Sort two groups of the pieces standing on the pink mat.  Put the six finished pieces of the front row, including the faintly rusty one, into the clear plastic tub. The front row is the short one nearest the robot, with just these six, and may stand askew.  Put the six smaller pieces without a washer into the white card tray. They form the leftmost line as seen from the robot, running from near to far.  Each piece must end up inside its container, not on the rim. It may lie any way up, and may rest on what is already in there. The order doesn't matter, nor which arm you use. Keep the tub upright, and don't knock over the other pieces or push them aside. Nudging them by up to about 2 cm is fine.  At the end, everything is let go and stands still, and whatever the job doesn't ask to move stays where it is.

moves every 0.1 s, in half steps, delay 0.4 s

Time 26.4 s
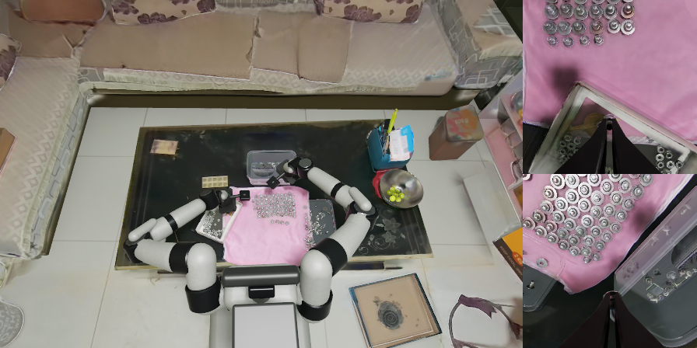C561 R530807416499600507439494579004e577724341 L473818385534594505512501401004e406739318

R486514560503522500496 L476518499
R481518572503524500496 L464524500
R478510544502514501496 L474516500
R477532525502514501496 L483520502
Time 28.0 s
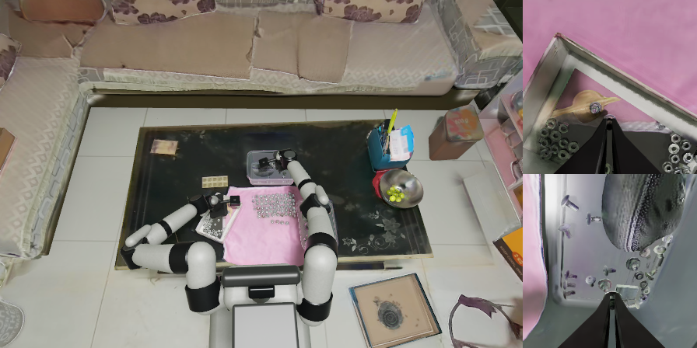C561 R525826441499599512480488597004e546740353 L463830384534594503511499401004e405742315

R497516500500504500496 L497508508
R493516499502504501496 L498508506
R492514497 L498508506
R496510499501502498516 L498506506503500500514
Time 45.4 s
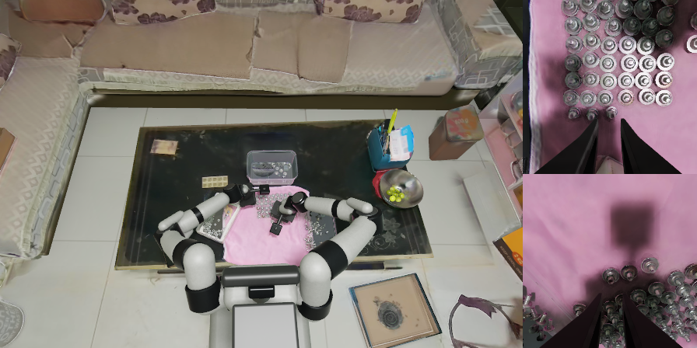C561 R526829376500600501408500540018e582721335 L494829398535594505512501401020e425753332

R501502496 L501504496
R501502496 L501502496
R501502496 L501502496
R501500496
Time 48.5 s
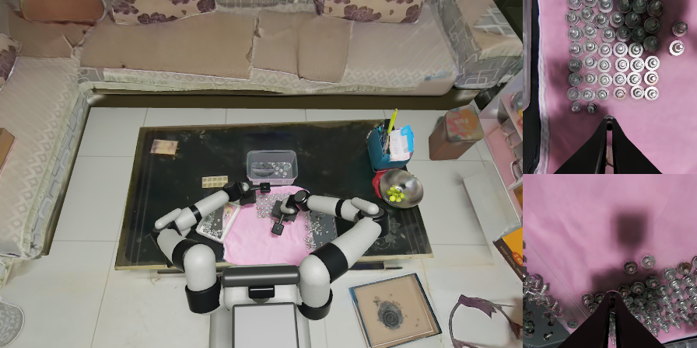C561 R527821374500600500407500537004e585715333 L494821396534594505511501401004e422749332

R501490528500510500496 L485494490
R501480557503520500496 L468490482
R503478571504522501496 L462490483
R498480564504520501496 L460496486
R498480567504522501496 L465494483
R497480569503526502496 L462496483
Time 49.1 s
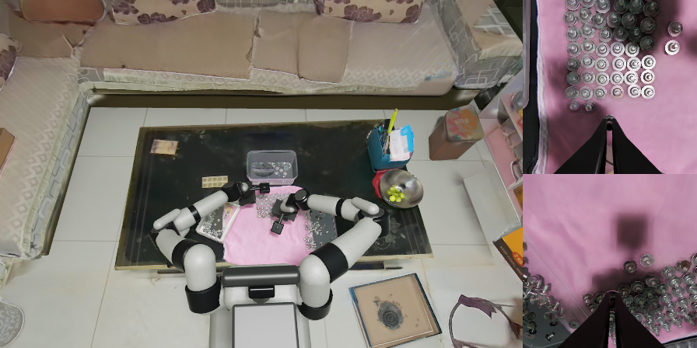C561 R527819378500600500410500543004e584716333 L492820394535594504510500401004e420748330

R498480570503526502496 L460500483
R497480569502524501496 L461500485
R497480569502524501496 L462500483
R494482572503526502496 L461500485
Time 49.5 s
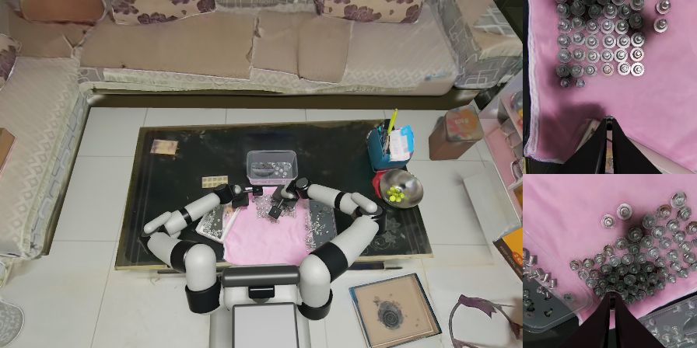C561 R527814392499600503418497557004e582716336 L484818390534594503511499401004e414745326

R495488570503526502496 L460502483
R495490568502524501496 L460502483
R494494569502524501496 L461504485
R491496572503526502496 L461504485
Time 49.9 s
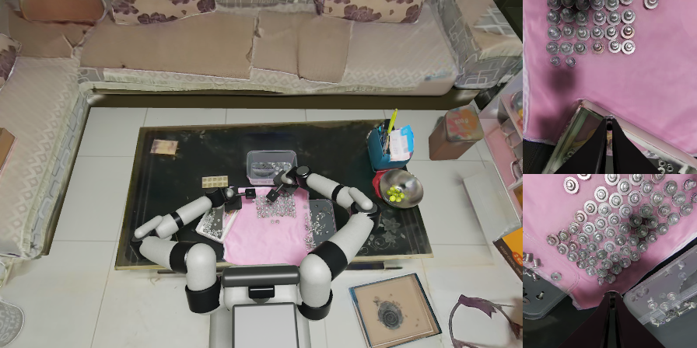C561 R528809407498600505429495570004e578718339 L477818386534594503511499401004e409741321

R491500572503526502496 L462504483
R491512569502524501496 L462508483
R493520571503524500496 L464512484
R492524565503524500496 L464516484
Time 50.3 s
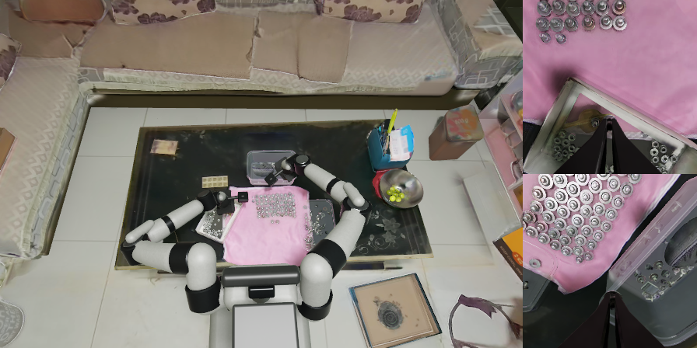C561 R528806421498600507443493582004e572722344 L470818382534594503511499401004e405738316

R488546547503524500496 L473526486
R488564531502522501496 L479534491
R487574520502520501496 L485538493
R488552509502512501496 L486528499
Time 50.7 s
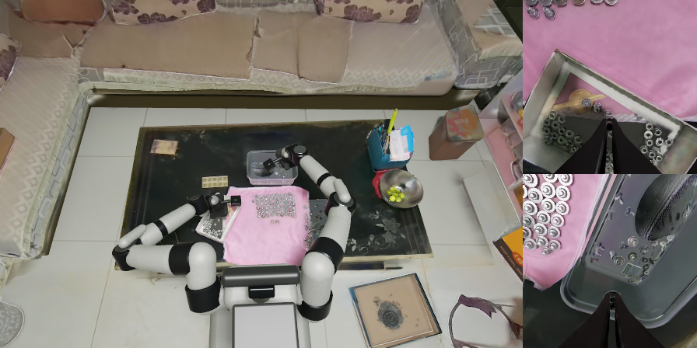C561 R529808436498599510459490591004e561728350 L462820379534594503511499401004e402736312

R485540503502510501496 L492522501
R489534504504510501496 L496522505
R494536501503512500496 L495526503
R497536498501510498496 L500522503
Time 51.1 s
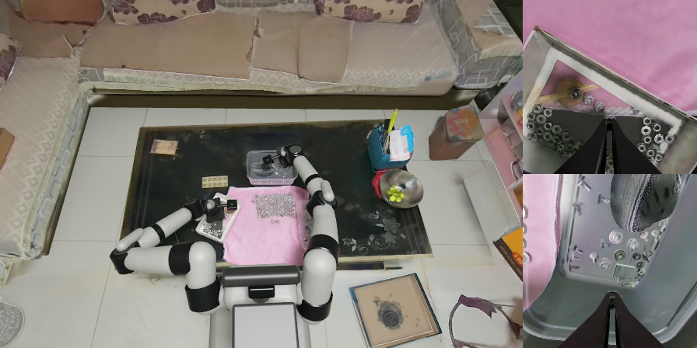C561 R529819441499599510473490596004e550734353 L460825377535594503511499401004e401736310

R496530499501508498496 L500518503
R494522501503506500496 L499514504
R494518501 L498512503
R498518499501504498496 L498512503
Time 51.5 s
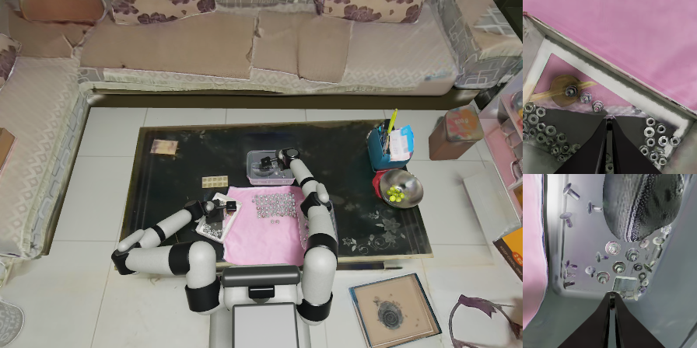C561 R528825441499599512480488597004e546737353 L459829377535594503511499401004e401738310

R500516500 L499512504
R496516499501504498496 L499512504
R496516499 L499512504
R496514499501504498496 L498510503
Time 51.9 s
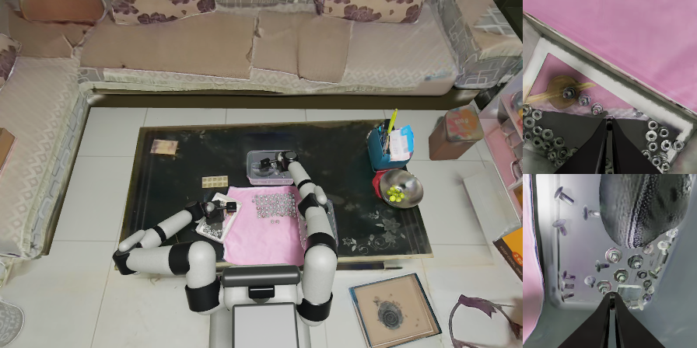C561 R528827441499599513483487598004e545740353 L459830377535594503511499401004e401739310

R497508498501502498516 L498508503503500500514
R496504499501500498516 L499506504503500500513
R497502500500500500513 L496506505502500501511
L495506503
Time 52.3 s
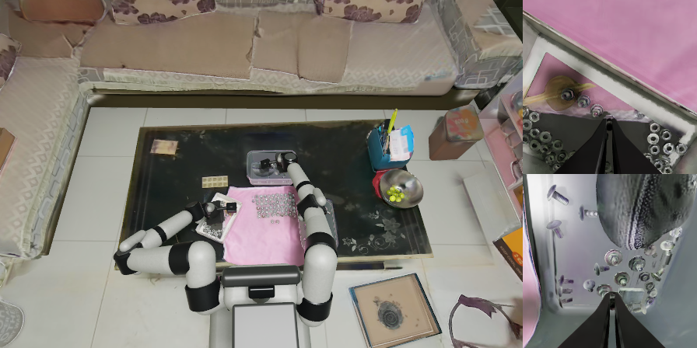C561 R528830441499599513485487598004e544741353 L459831377535594503511499401004e402740310

L498504503
R495504496 L498502503
hold
hold
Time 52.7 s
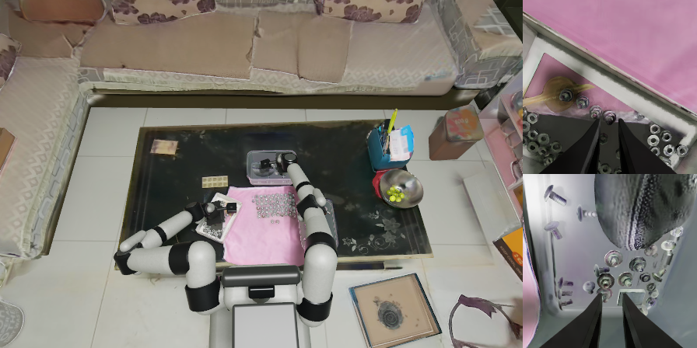C561 R528829442499599514486486598018e544742353 L459832377535594503511499401016e402740310

hold
hold
hold
R500460500498488499500 L505472504
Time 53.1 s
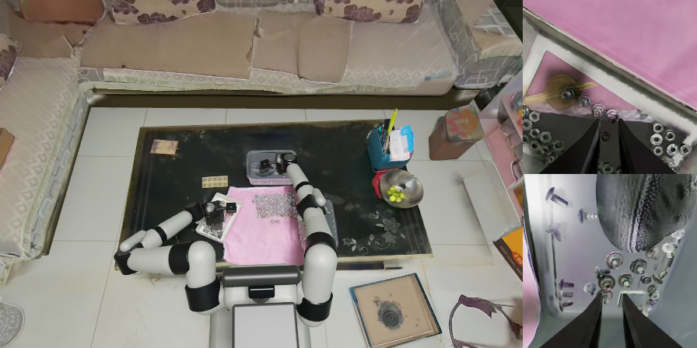C561 R527830441500599513485487598018e544741353 L459832377534594504511500401016e402740310

R500420500497476498500 L511444509
R511398499501472496500 L526442513
R516402490502476497500 L528458517
R515426471498476496500 L532470515
R516458451498478496500 L543478516
R514476437498478496500 L545486520
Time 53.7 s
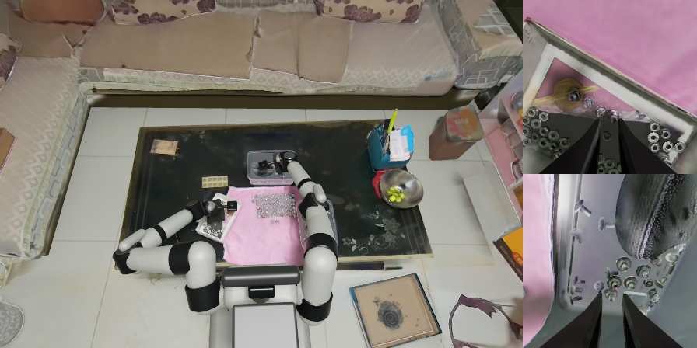C561 R525819440498599511472489595018e548735352 L461825379534594505511501401016e402738311

R507486429498478496500 L546488526
R511490460500488497500 L523494516
R508494461501488498500 L523494516
R502500443500482500500 L529496521
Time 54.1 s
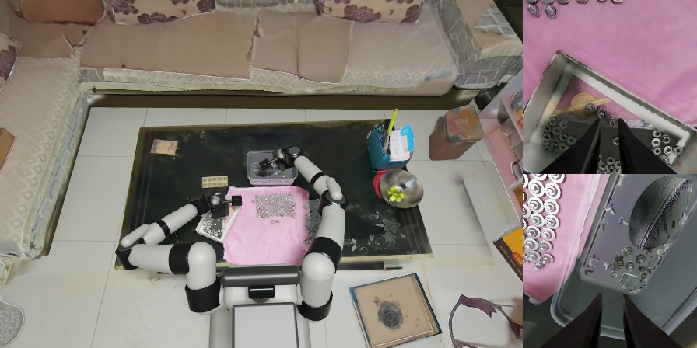C561 R524810430498600509455491589018e561725349 L468822383535594504511500401016e404739315

R500504426497478498500 L537498527
R508502455498486499500 L530494516
R503504457498486499500 L526496515
R499508443498480499500 L527498521
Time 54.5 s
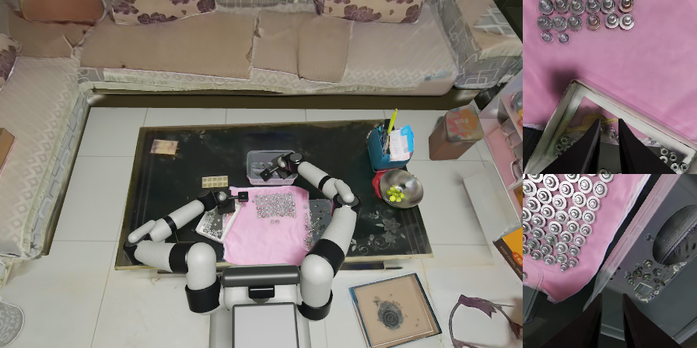C561 R524809419498600508444492583018e569721345 L473822387534594504511500401016e407742319

R494514427500474497500 L537498527
R503510454500484497500 L530494516
R506512457500484497500 L528494517
R501512450501480498500 L529498521
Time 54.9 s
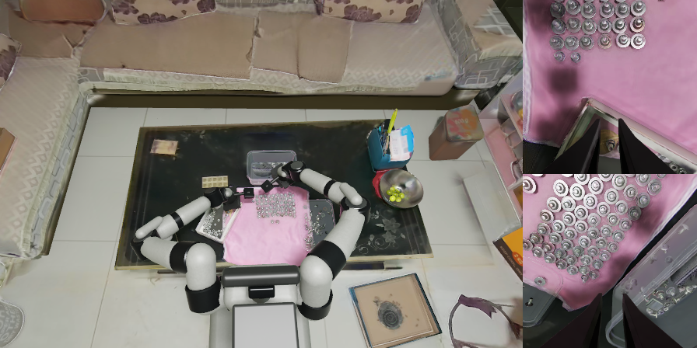C561 R523811408498600505435495576018e574718342 L478822391534594504511500401016e412744323

R496518431498474499500 L537500524
R500516452498484499500 L532496515
R503514457500484497500 L526502515
R501520447500480497500 L525510520
